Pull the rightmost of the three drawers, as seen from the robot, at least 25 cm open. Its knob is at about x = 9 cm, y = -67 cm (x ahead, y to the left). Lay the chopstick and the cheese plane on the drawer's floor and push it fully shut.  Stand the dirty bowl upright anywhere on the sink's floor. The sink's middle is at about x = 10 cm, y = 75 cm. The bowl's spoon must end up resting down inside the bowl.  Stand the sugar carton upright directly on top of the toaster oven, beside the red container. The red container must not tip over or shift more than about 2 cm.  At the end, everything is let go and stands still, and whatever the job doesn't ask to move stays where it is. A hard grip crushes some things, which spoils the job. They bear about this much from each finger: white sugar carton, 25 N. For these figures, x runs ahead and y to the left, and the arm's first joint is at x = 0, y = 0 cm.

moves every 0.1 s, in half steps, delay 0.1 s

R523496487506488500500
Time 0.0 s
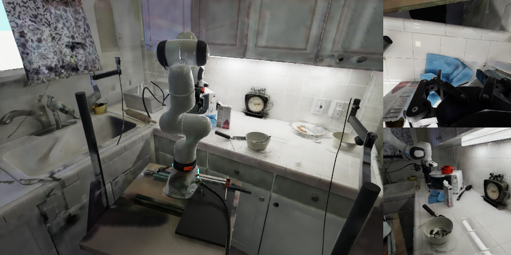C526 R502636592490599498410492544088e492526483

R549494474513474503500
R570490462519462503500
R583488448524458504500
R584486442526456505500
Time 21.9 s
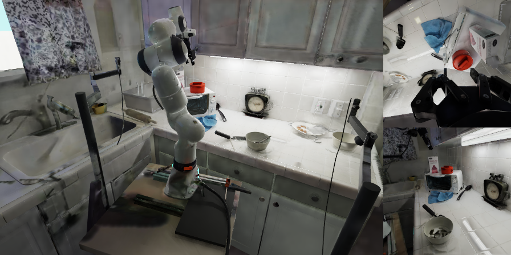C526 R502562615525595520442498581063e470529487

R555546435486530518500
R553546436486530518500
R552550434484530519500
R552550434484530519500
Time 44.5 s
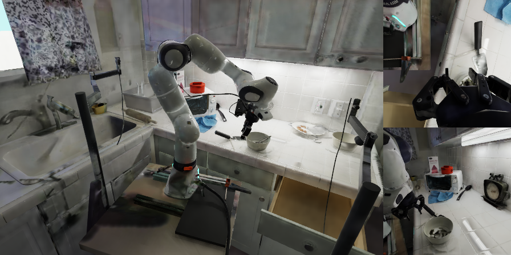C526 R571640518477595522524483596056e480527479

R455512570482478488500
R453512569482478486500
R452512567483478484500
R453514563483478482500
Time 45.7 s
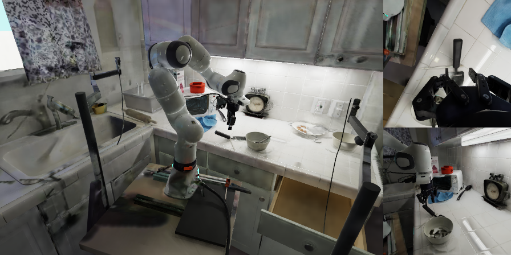C526 R558645549494600505498495600056e476527481

R485520492491492490500
R485520492492492492500
R487520491492492492500
R487522491492494492500
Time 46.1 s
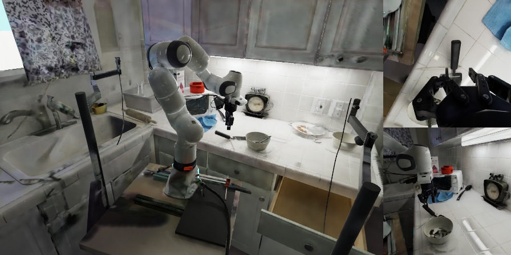C526 R557647551497600504495496600056e476527482

R487522491492494492500
R487522491492494494500
R490518488493494496500
R493514483493496498500
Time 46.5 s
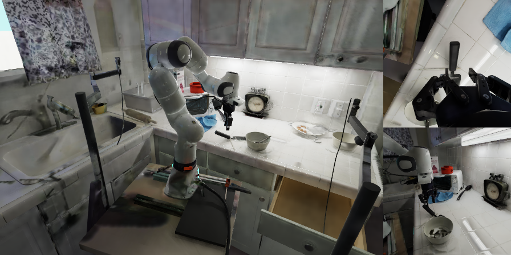C526 R556648552499600503494497600056e476527482

R495510483493496498500
R495508481493496498500
R497508480493496498500
R495508481493496498500
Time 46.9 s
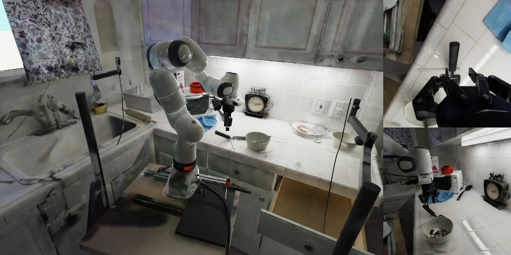C526 R556649552499600502493498600056e476527482

R496506485495498497500
R495504489
R496500495
R499498496
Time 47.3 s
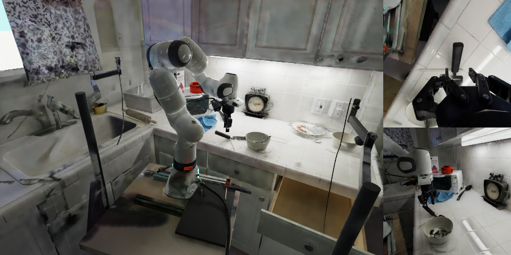C526 R555650550500600500493500600056e476527482

R499496498
R499496498
hold
hold
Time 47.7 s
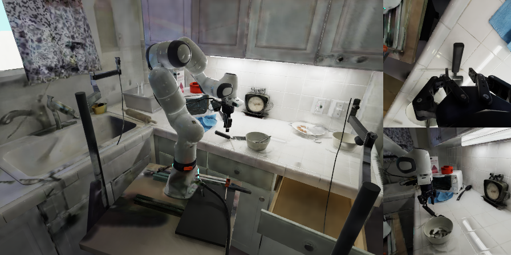C526 R555650550500600500493500600056e475527482

hold
hold
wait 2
R494524502501502502500
R486548502501506502500
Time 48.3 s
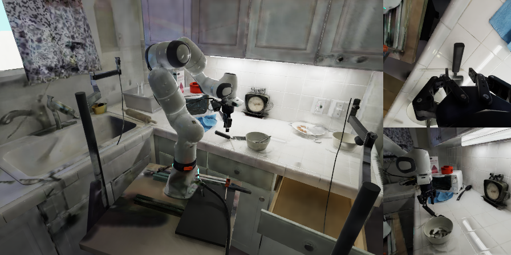C526 R555650550501600500493500600056e475527482

R486570502
R487584504
R491574505
R496560507
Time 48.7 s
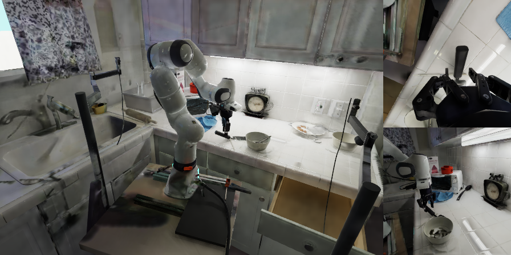C526 R553660549502600500495500600056e479527484

R500540508
R502526508
R502516508
R502510506
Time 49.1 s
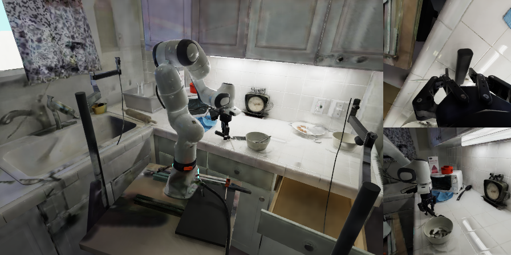C526 R553664549501600500495500600056e483526486

R502508506
R503506503
R503506503499500502460
R503506503499500502460
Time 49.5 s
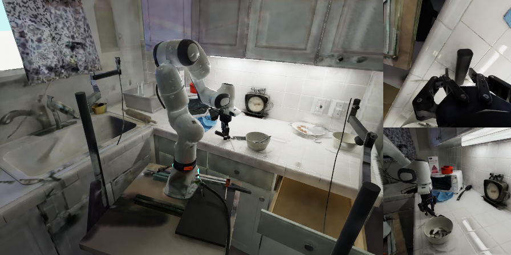C526 R553664550501600500495500600054e484526487

R503506503499500502460
R505504505501500502460
R505502505500500500465
R507500502500500500473
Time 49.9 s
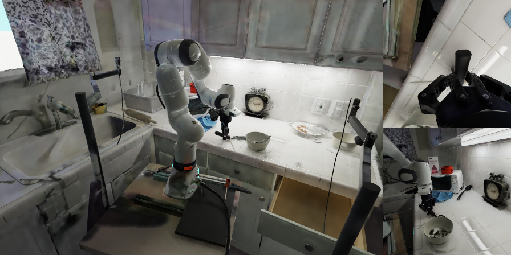C526 R553665550500600500495500600028e485526487

R504500501500500500473
R502500499500500500473
R503492503
R503484510
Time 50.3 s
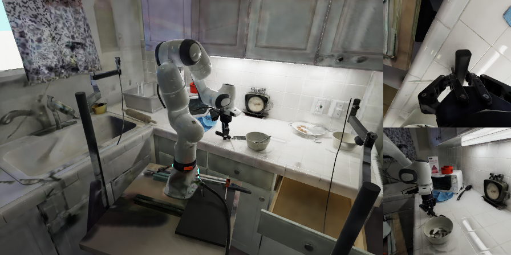C526 R553665551500600501495499600028e485526488

R507446527
R512412542
R508418535
R503436520
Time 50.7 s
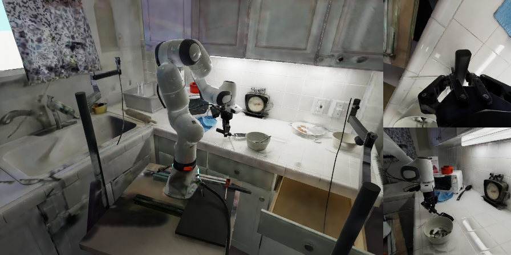C526 R556658556500600501495499600028e485526488

R494464502
R490482492
R487490491
R489490491
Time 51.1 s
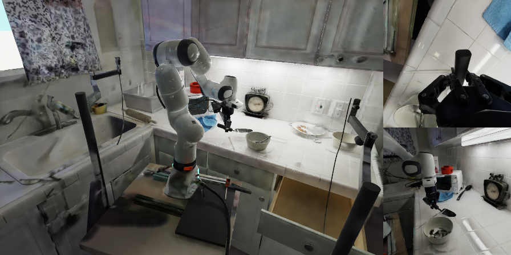C526 R556655557500600501495499600028e483526487

R490490492
R493490496
R495492497
R496498499
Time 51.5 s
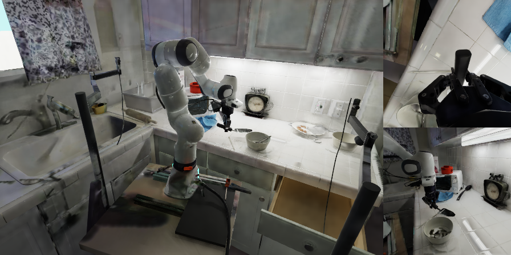C526 R555653556500600500495500600028e482526486

R496502499
R498504499
R499504498
hold
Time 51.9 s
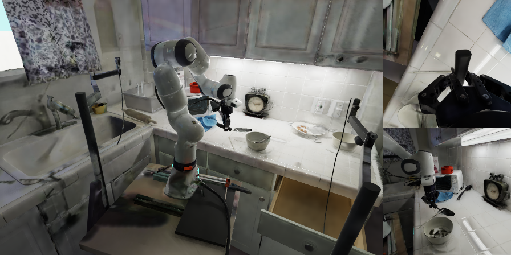C526 R555653556500600500495500600028e481526485

hold
hold
hold
hold
hold
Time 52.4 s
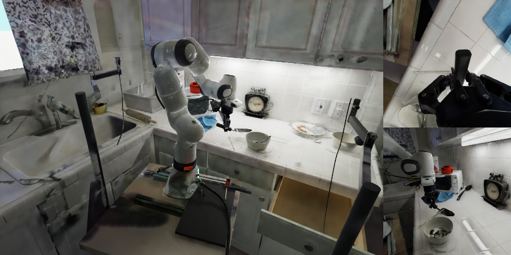C526 R555653556500600500495500600028e481526485

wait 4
R522464482500490500490
R541426460500480500490
R553402438500474500490
R556390424500474500490
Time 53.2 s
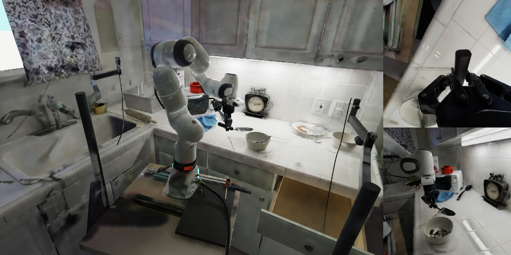C526 R560646551501600501488499599028e478527482

R548404418498478501490
R541422414498480501490
R529448432497484503490
R528460428497488503490
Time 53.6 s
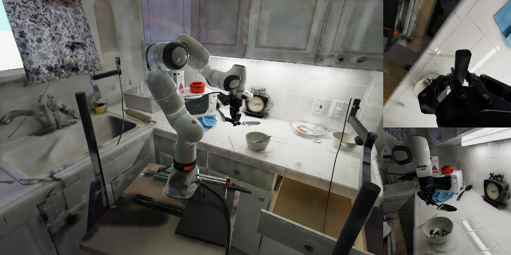C526 R566636541501600502481499598028e473528477

R528466422497488503490
R524474437497490503490
R526476429497492503490
R526478420497494503490
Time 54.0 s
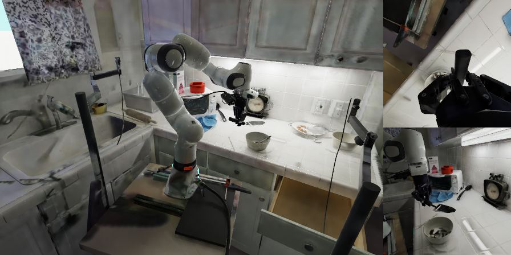C526 R571632532501600501478499598028e471529475

R529482409497494503490
R530486398497494503490
R528494397
R525500396499496502490
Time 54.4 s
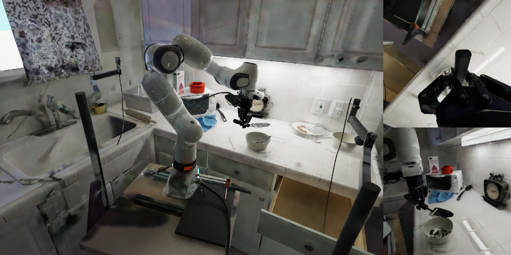C526 R576631519501600501477499597028e470529474

R521506397
R519510395498498501490
R519516397
R522518399498500501490
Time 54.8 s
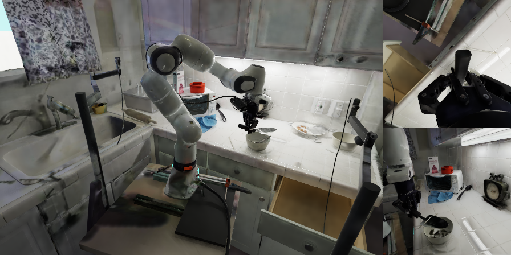C526 R579632506499600501478499597028e470529473

R524522400
R527526401
R529532401498500499490
R529536403
